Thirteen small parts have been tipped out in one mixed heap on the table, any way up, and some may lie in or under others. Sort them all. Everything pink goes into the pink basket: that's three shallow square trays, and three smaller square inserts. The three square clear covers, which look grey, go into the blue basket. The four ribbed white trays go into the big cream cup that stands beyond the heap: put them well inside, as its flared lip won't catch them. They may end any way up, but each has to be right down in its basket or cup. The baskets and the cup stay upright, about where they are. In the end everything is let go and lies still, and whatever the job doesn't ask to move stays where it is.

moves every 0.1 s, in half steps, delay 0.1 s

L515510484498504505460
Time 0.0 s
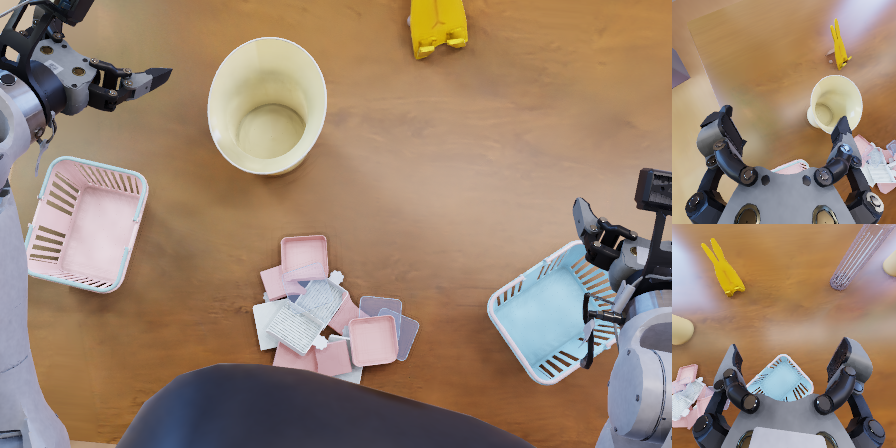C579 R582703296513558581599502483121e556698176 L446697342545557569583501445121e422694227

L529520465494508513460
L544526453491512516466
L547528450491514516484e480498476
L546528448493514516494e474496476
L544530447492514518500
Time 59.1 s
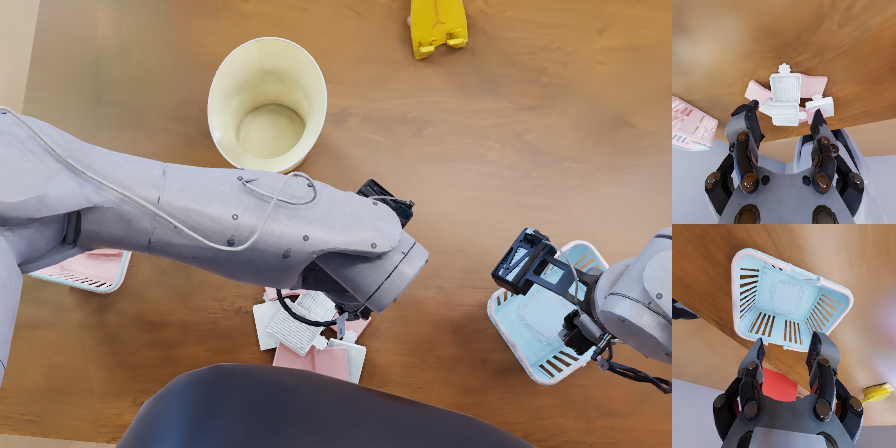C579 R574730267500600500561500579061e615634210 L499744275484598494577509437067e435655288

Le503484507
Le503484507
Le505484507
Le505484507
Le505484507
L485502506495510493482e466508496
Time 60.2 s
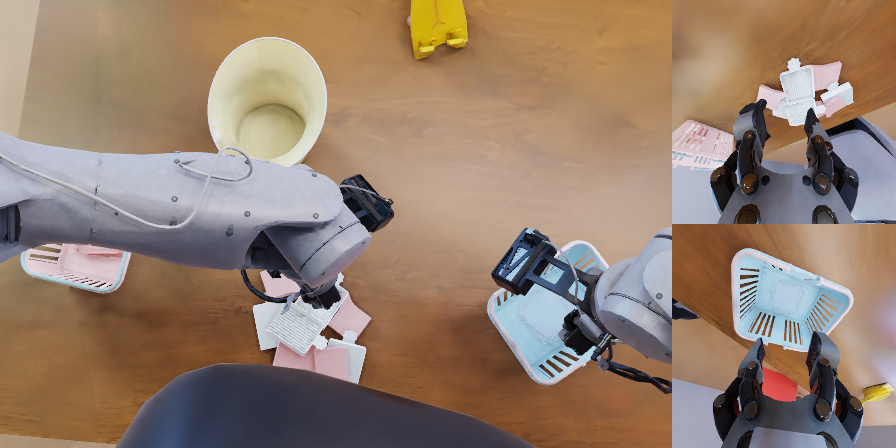C579 R574730267500600500561500579061e615634210 L492745278495599488561494421049e421654287

L476502509495514491500
L481502507495512493500
L481502505493518488500
L475504512494516490500
L485502506496508495500
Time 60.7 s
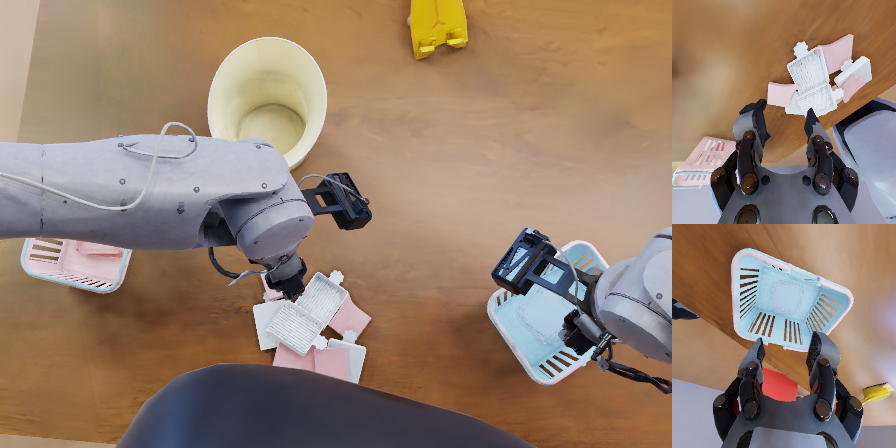C579 R574730267500600500561500579061e615634210 L485746281503598482545483413049e411652286

L491502504496506495500
L489502504495510493500
L486504508496508495500
L487504505496508495500
L487502505496510495500
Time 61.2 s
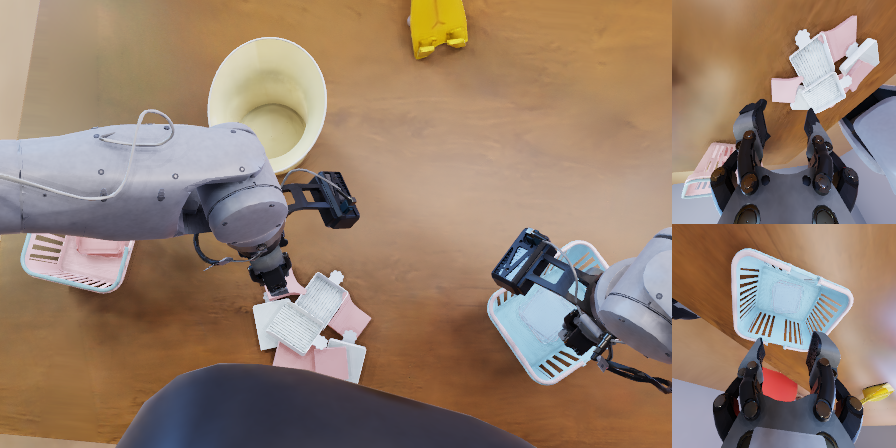C579 R574730267500600500561500579061e615634210 L482746282506597478537477410049e407651285

L487502505498508494500
L493502503
L496502500
hold
hold
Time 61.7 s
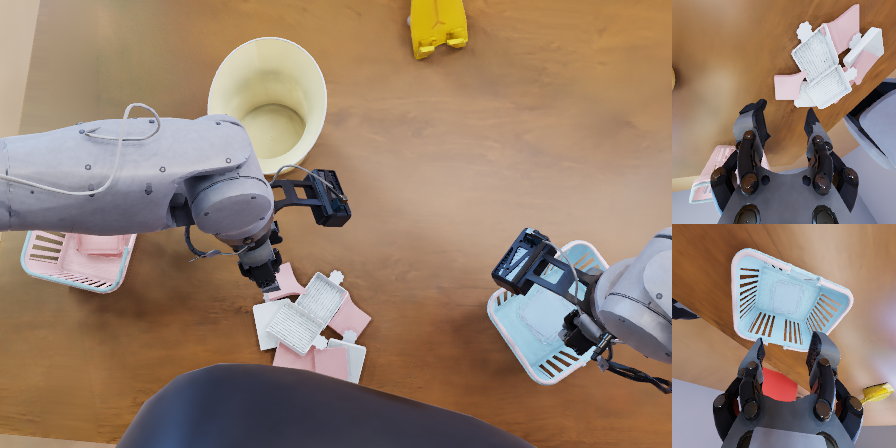C579 R574730267500600500561500579061e615634210 L480746283508597476533475409049e406651284

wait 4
L505518496
L508536493
L508544488501502502500
L509544490
L507534491
L502526495
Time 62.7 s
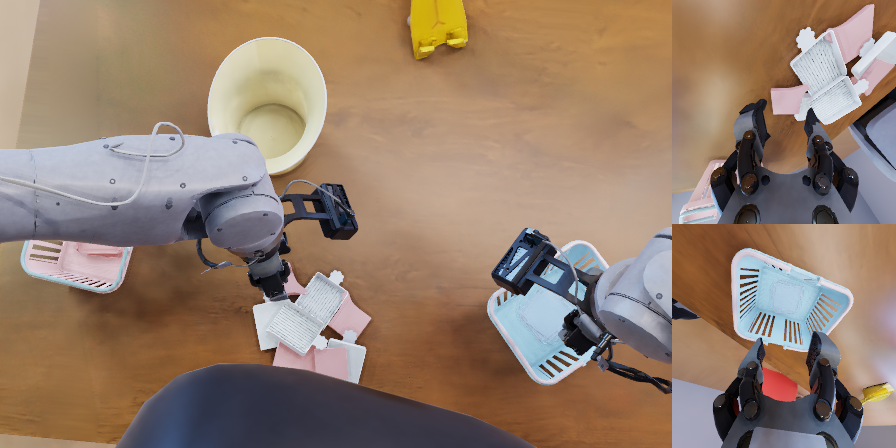C579 R574730267500600500562500579061e615634210 L482755280508597477532476408049e409654284

L501518497
L501512497
L502506499500500500472
L500502500500500500472
L501500502501500502483
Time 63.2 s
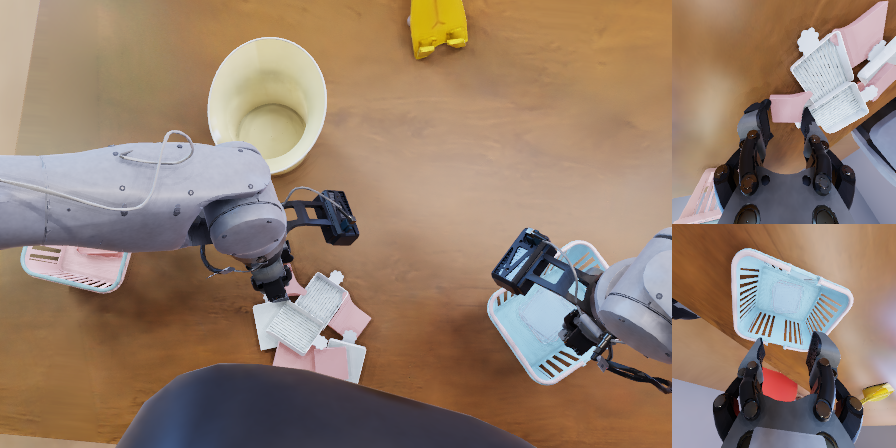C579 R574730267500600500562500579061e615634210 L482758280508597477532475408039e411656283

L501500502501500502483
L501500502500498500483
hold
L499484503
L500470500
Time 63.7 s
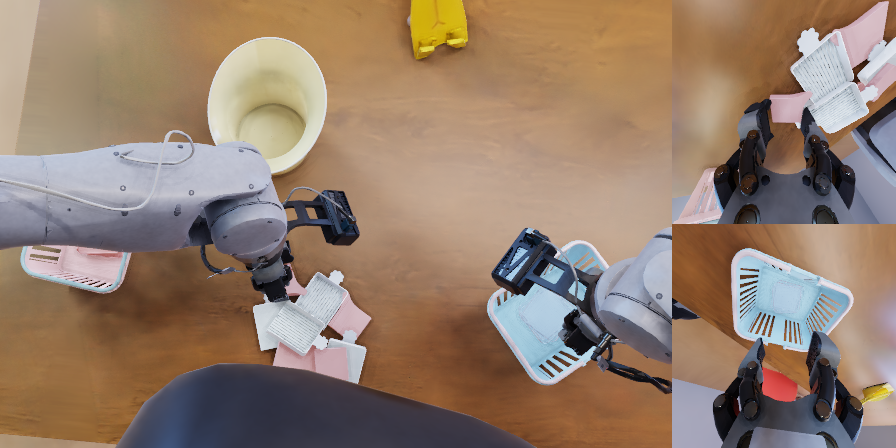C579 R574730267500600500562500579061e615634210 L482758279507597477532476408039e410656283

L503442503
L503422503
L507436506e480484499
L506460504e488496496
L504484499
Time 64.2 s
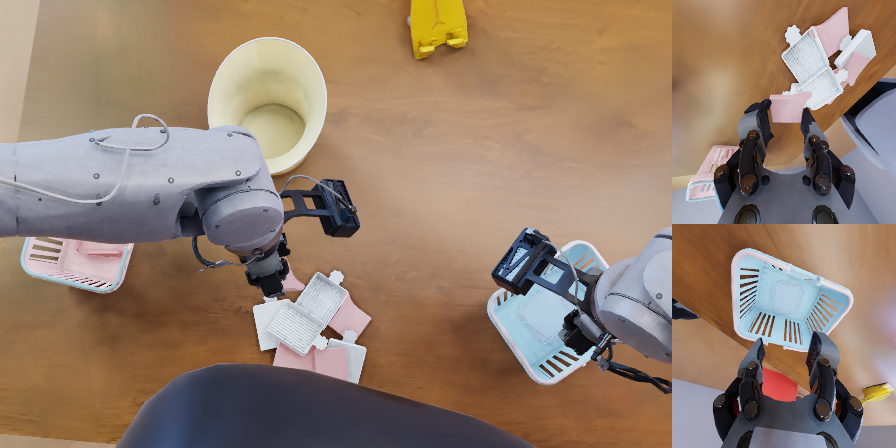C579 R574730267500600500562500579061e615634210 L482745280507597477532476408039e406651284

L502494499
hold
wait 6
L477492507503504501490
L453484512507508502490
L441480518509510501490
